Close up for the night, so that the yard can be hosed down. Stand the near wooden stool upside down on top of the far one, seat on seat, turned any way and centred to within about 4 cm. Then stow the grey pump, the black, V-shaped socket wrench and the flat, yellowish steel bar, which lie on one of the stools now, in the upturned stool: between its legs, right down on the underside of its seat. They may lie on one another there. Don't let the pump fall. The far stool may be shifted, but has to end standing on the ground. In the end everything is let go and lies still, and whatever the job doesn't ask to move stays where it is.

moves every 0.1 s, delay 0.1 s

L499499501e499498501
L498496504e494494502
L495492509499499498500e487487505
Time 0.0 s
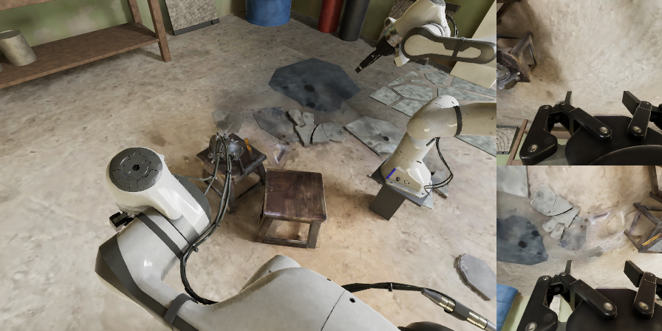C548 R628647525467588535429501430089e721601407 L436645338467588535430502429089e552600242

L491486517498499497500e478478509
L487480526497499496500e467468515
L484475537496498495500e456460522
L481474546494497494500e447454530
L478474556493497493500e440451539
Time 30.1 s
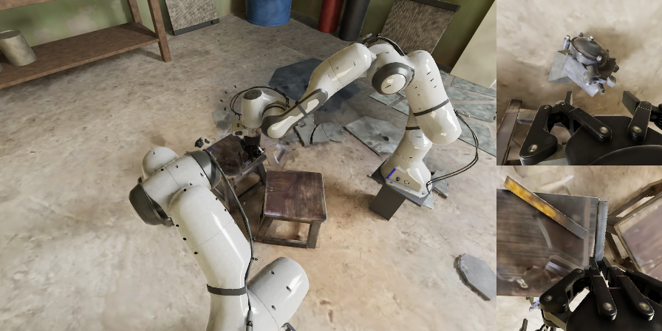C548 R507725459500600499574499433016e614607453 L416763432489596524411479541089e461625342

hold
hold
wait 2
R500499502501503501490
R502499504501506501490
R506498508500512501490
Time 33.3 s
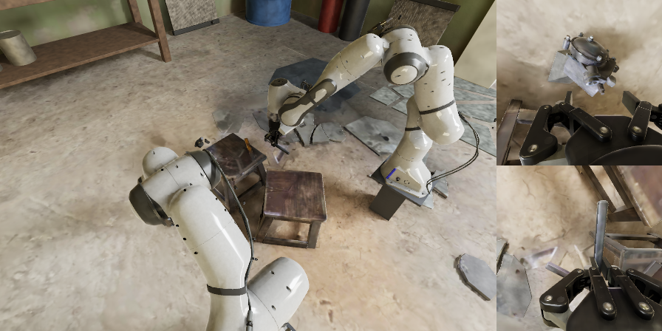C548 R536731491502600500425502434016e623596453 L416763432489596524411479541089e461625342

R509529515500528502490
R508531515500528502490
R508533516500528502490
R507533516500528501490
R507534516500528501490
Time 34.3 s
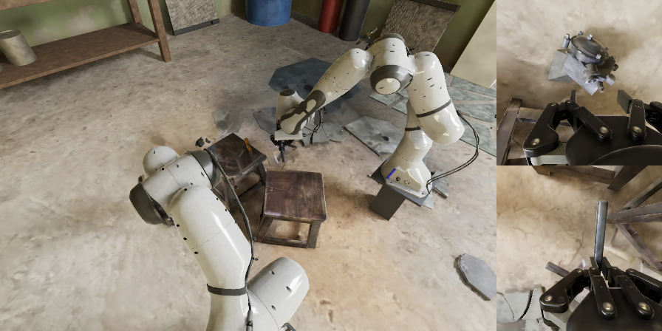C548 R548750502502600500400502499016e616604453 L416762433488596524411479541070e462623342

R503528514500521502490 L524470509501494498500
R501526513500519501490 L527469507500494497500
R500525511499518502490 L529468505500493497500
R499525512499519502490 L530466506500493497500
R499527513499519502490 L534464508500492497500
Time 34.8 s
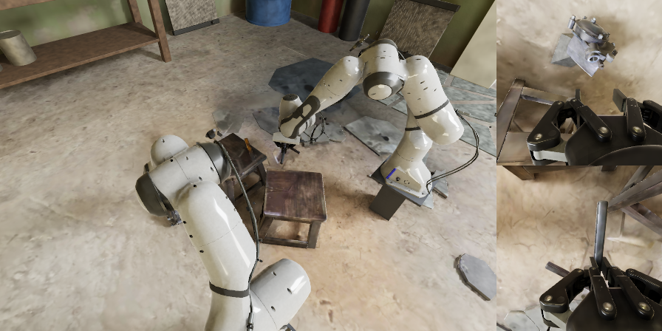C548 R552759506502600500403502525016e612610454 L424750440488596524409480535062e468616343

R499529514500519502490 L535464508501492496500
R498531513500519502490 L536465508501491496500
R498533513499519502490 L536466508501491496500
R498534512499520502490 L536468509500491497500
R498534513499520502490 L536469510500491497500
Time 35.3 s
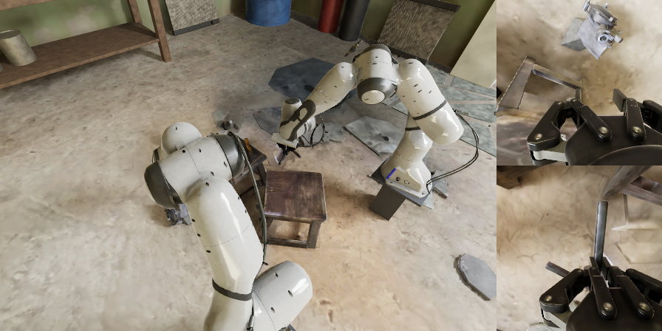C548 R556766509502600501412502547016e609615455 L435737446490596525405483527062e475609342

R498536513499520502490 L537471511501491497500
R498537512499520502490 L536472512501491497500
R498538512499519502490 L535474512501490497500
R498543512500519502490 L535476513501490497500
R498547512500519502490 L535477515501490497500
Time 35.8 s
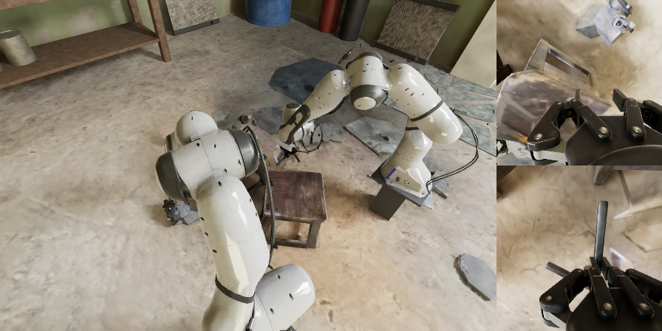C548 R558774513502600500424502565016e606621457 L448726453491596525403486519062e482604341

R498550512500519502490 L534479517501490497500
R497550510499515503490 L534481520501489497500
R495549508499512503490 L534483522501489497500
R494547507499509503490 L535485523501489497500
R493541505499506503490 L535487524501489497500
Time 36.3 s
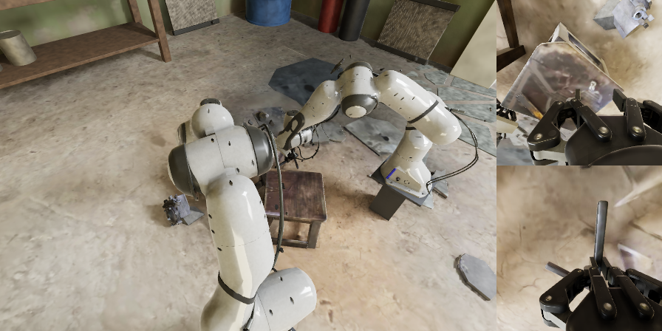C548 R561787516503600501438501578016e602632460 L463718459492597525401489509062e489601342

R492536503499504503490 L536489525501489497500
R492531502499503503490 L535491526501489497500
R493527502499503502490 L536494527501488497500
R493523502499502502490 L536497529501488497500
R494522501499502502490 L536500531501488497500
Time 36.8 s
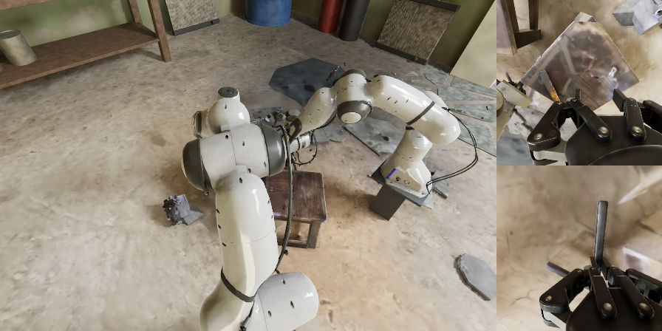C548 R560797517503600501441501581016e600640462 L481711467492597524400493496062e497601344

R495520501498502503490 L536504533502489497500
R496518501498502503490 L536507534502489497500
R496517501498502503490 L535510533502489497500
R496515501498502502490 L523510527501491498500
R496514501499501502490 L518515525501492498500
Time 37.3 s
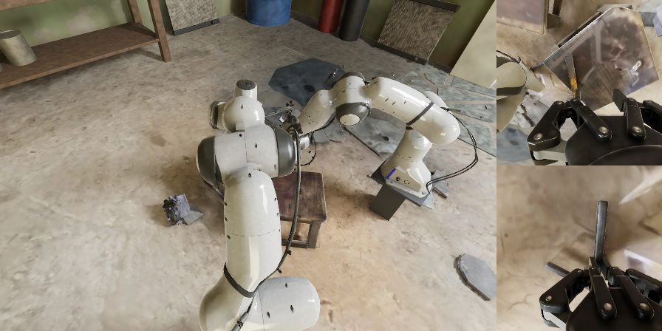C548 R560800517502600501441501581016e600643463 L496709476493597524401497485062e503605348

R497514500499501502490 L514518524501493498500
R497514500499502502490 L513520523502493498500
R498514500498502502490 L512520522502494498500
R497513500498502502490 L510518519501494499500
R497513500498502502490 L505517517501495499500
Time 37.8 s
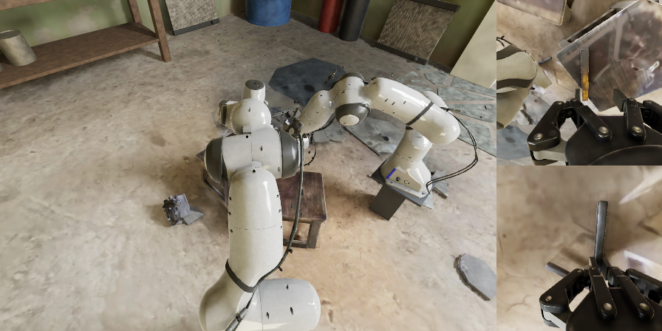C548 R560800517502600501441500581016e599644463 L504713481493597524402499478062e506611353

R497513499498502502490 L502516515501496499500
R497513499498502502490 L499516513501497499500
R498512500 L498517512501497500500
R499509501 L498517511
R499505501 L499517511
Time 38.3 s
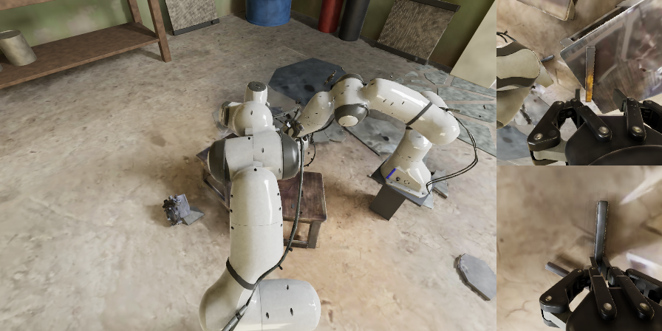C548 R559803517501600500443501582016e599646464 L505716483493597523403499476062e507614355

R499502500 L499515510
R499499500 L498512510
R499498499 L497509509
R500498499 L497508508
R501498499 L497507508
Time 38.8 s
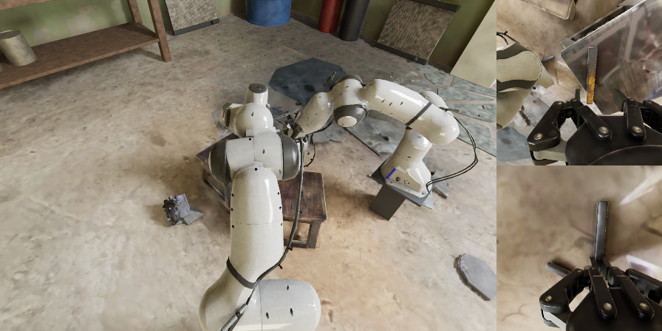C548 R559804517500600499443501582016e599647465 L506718484493597523403499476062e507616356

R501498499 L497507507
R502498499 L498507507
R502498499 L498505506
R502498499 L499503505
R502498499 L500501503
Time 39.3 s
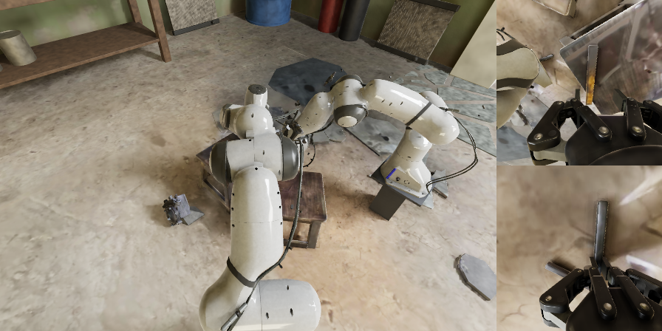C548 R559804517500600499443501582016e599647465 L505720485493597523403499474062e507618357

R502498499
R502498499
R502498499
R501498499
R501498499
